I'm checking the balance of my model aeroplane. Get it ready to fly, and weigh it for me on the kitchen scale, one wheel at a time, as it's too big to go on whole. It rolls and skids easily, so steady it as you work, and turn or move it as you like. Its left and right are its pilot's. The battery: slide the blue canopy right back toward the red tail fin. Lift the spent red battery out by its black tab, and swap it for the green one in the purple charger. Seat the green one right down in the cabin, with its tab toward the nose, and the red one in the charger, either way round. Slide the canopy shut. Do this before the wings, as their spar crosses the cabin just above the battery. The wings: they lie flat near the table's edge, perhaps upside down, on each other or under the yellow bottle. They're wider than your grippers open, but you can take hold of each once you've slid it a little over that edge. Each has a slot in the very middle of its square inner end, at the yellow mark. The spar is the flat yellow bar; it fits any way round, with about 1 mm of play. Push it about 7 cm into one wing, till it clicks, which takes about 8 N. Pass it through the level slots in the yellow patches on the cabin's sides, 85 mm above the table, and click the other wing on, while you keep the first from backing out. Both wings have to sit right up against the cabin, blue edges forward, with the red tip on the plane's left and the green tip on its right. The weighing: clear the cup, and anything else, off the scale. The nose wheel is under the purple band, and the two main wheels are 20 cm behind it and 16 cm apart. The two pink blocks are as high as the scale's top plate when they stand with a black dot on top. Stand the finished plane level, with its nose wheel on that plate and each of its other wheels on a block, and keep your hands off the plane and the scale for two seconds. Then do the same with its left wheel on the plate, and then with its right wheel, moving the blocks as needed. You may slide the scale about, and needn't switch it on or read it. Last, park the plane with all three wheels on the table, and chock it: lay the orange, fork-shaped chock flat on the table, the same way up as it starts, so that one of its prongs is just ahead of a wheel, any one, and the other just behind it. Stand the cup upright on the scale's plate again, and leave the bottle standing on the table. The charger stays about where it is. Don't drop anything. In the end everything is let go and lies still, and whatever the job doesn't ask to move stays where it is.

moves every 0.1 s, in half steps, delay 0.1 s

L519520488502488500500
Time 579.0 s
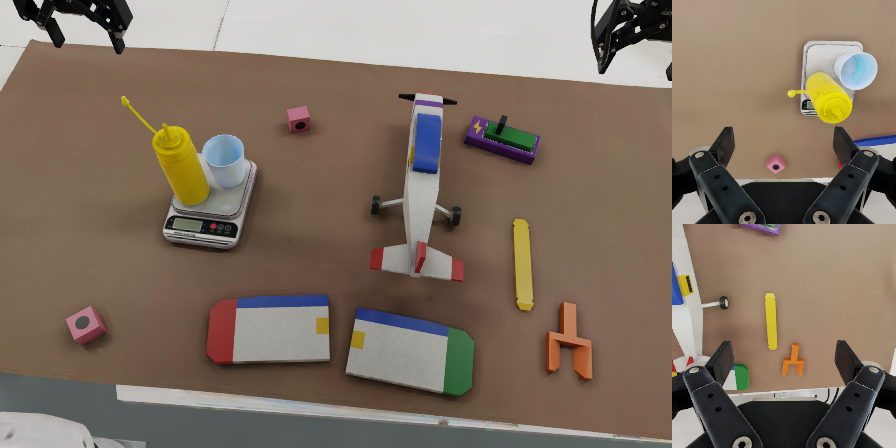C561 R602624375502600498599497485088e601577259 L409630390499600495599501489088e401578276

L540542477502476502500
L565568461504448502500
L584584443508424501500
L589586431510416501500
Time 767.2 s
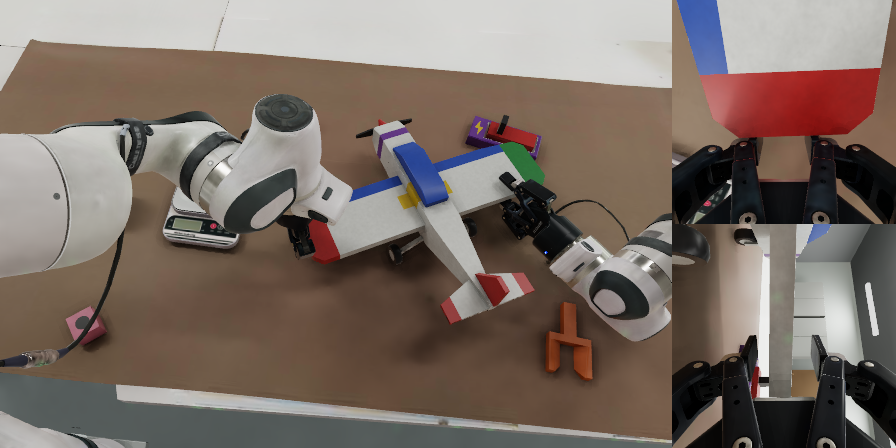C561 R578693379442501581500400501050e603584277 L484700347500600501534501406041e412578270

R506500502 L492504497
L492504495
L496502494
L491482493
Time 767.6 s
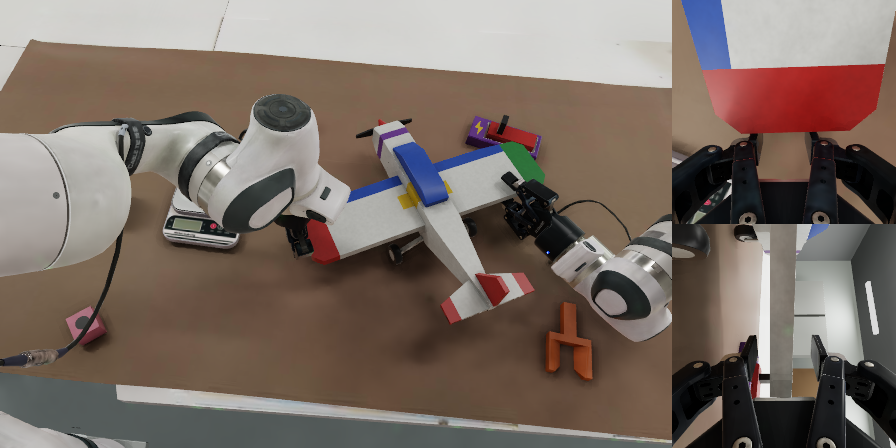C561 R579693379442501581500400501050e603584277 L483700347499600500534500406041e412578269

L487462493
L483432493
L481406489
L465412483500498502528
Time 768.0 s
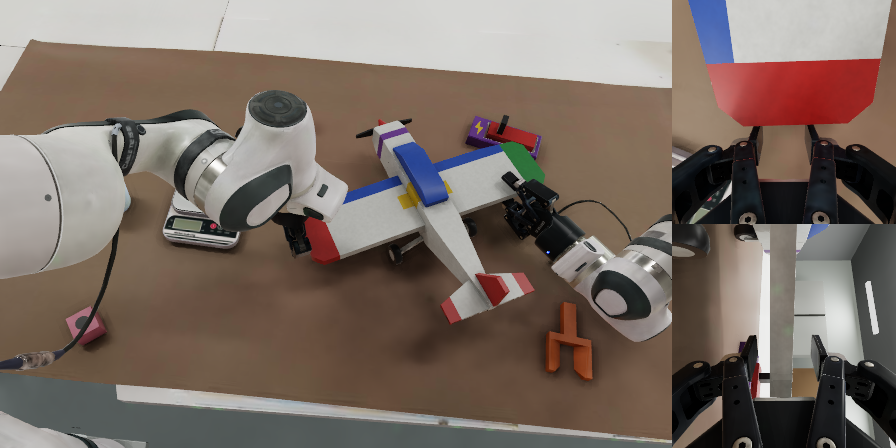C561 R579693379442501581500400501050e603584277 L481696347500600500535500406041e410577266

L450430478500494502528
R511500485 L409464465496476504526
R522500468 L372494450492458505513
R534500449 L345512440488434507500
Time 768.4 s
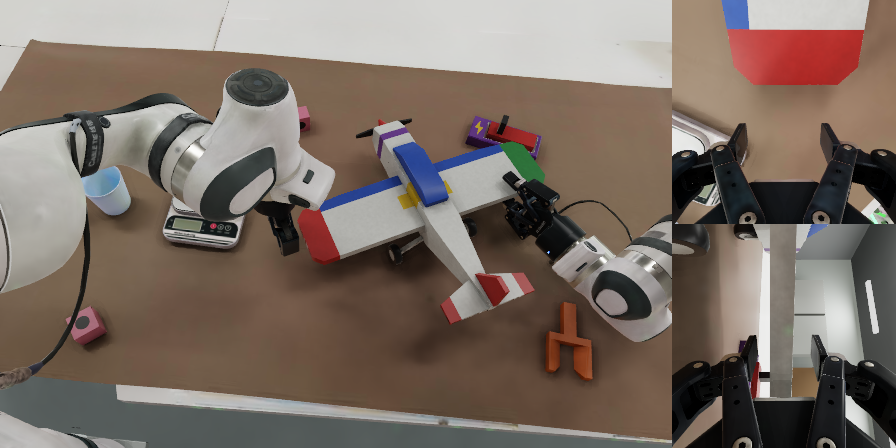C561 R580694379443501582500400501050e604584277 L473689344499600498542499409069e406576257

R541498433 L334516435487416509500
R535494431 L343512436485406509500
R525488434504494498500 L355508439485402509500
R510484449504494496500 L367506442485402509500
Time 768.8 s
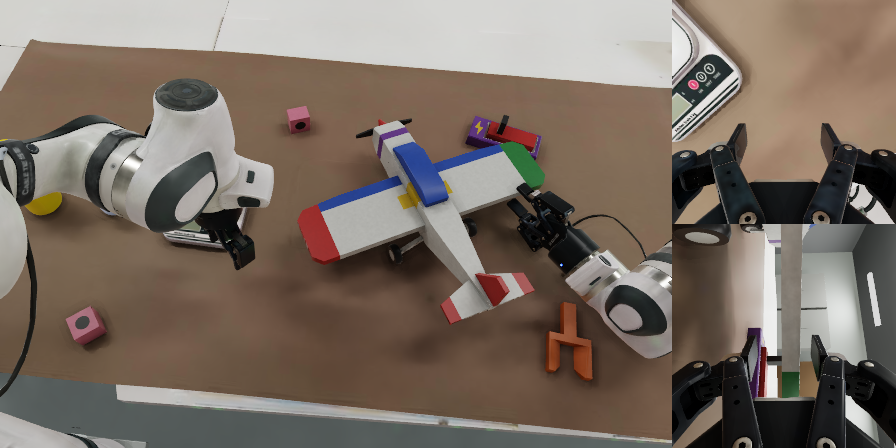C561 R587696372445501583502400502050e606584276 L450693336498599488576494435069e402576248

R497482462504494496500 L373506446485400509500
R490482473504492496500 L377506445485400509500
R486482477504492496500 L379506445483400507500
R488484477504492496500 L375506445483400507500
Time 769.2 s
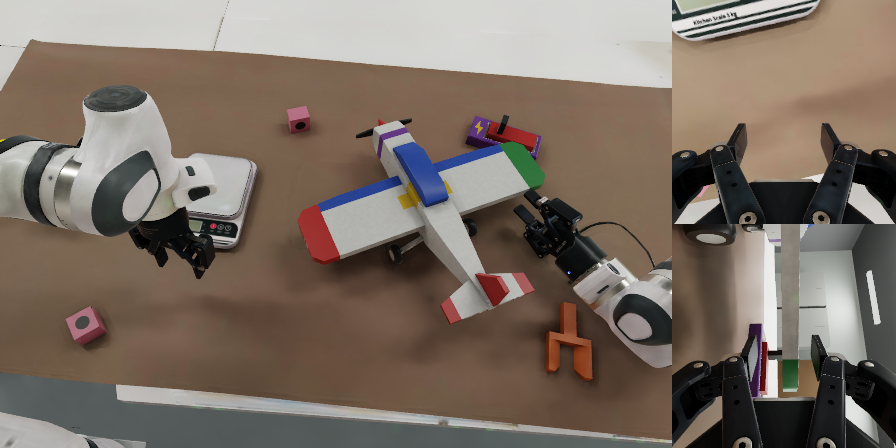C561 R588695371445501584502400502050e607583275 L431696330503598479598493480069e401577240

R488484477504492496500 L373506444483400507500
R492484481504494496500 L363508440483402507500
R497488486 L355510437480404506500
R499492492 L361510439484420505500
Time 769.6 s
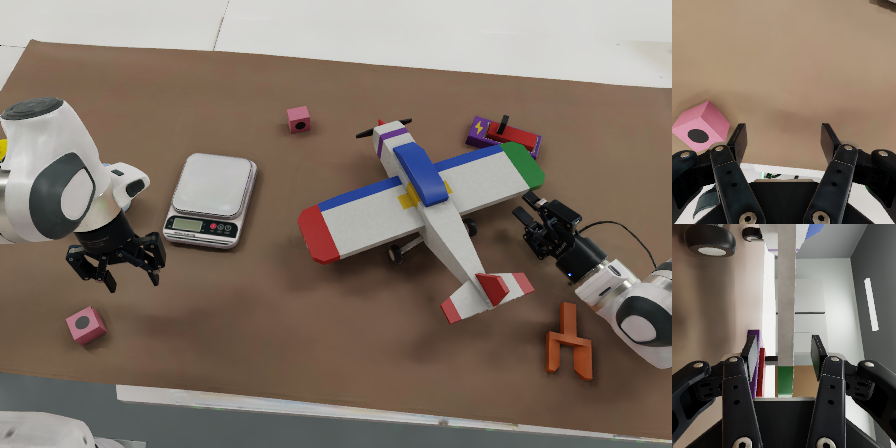C561 R587694368442500582500400501050e607582274 L411699323512595473596496529069e402577236

L369508442486436505500
L396504454490458507500
R502506502 L415500460493474511500
R502506504 L446494472495486510500
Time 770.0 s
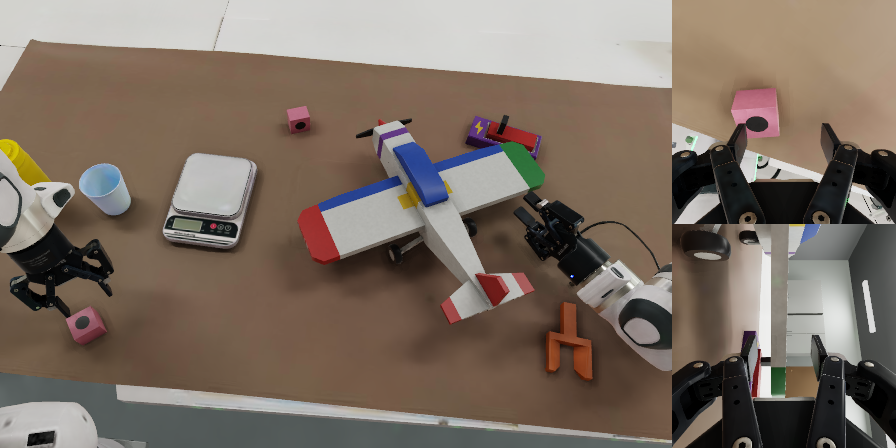C561 R587693367442500582500400500050e607582272 L395701317522593472584496554069e404578234

R502506504 L466490481497494510500
R500506504 L479488486497498510500
R500506504 L481488485497498510500
R500506504 L481488485497498510500
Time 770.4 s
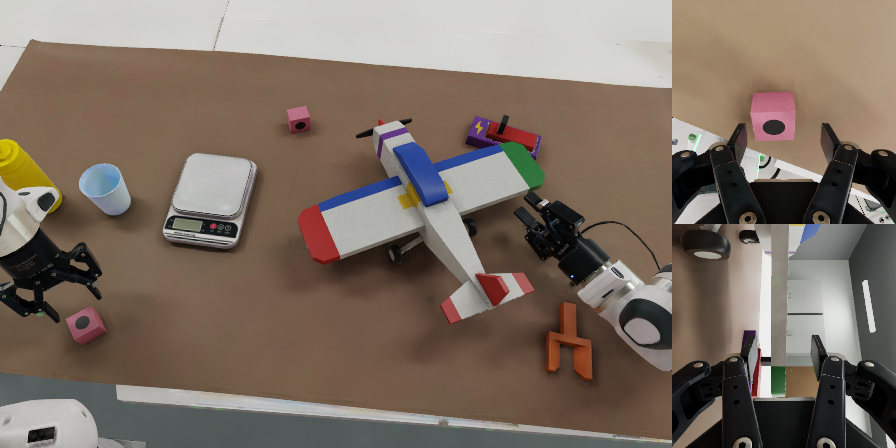C561 R587693367442500582500400500050e607582272 L393702316523593473583496555069e404578234

R500506504 L481488485497498510500
R500506504 L485488489499498508500
R500506504 L489490493500500506500
R500506504 L494494496
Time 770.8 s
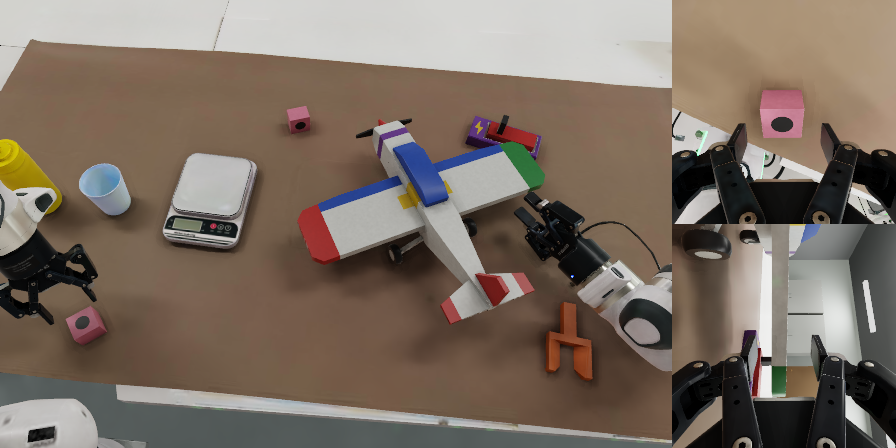C561 R587693367442500582500400500050e607582272 L391700314520594472583499556069e404578232

R500504504
R500504504
R500504504 L502504500
R498502504 L502504500
